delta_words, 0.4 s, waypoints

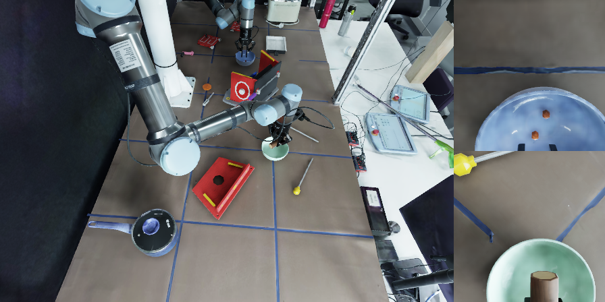R 246 924 693, -1 100 -1, 61 0 -80, 26. L 125 959 1442, -2 97 -25, 100 0 -9, 26. Camera 1024, 1 82 57, 100 -1 0

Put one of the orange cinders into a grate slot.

R right 0 close 26 L left 1 down 46 near 11 close 1
